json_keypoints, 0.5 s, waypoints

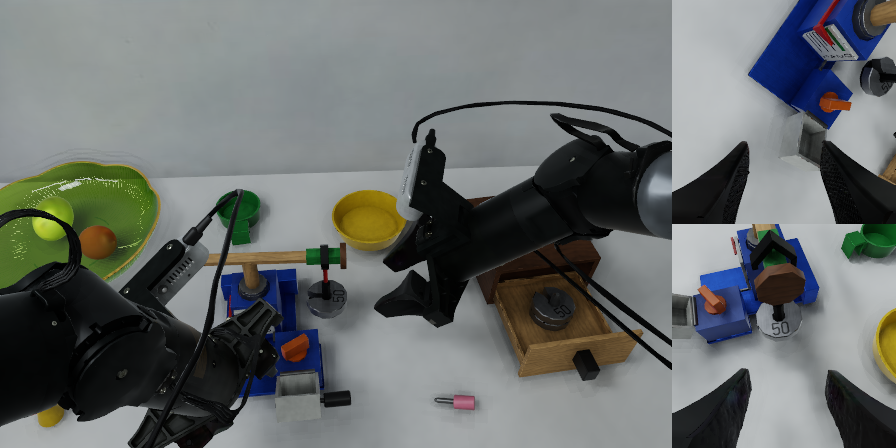R 369 -31 75, 17 66 -73, 97 -24 1, 54. L 246 112 93, 34 -22 -91, 61 -69 39, 49. Camera 8 25 540, 69 0 -72, -3 -100 -3
{"right": {"points": [348.5, -109.9, 162.4, 332.9, -21.7, 74.4, 404.5, -39.3, 75.0]}, "left": {"points": [204.7, 138.5, 202.3, 266.8, 88.6, 106.1, 224.4, 136.2, 79.0]}}

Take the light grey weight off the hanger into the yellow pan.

{"right": {"points": [352.5, -96.2, 152.5, 328.3, -4.4, 69.9, 403.1, -14.6, 71.2]}, "left": {"points": [204.6, 138.4, 202.2, 266.9, 88.3, 106.1, 224.1, 136.5, 78.7]}}
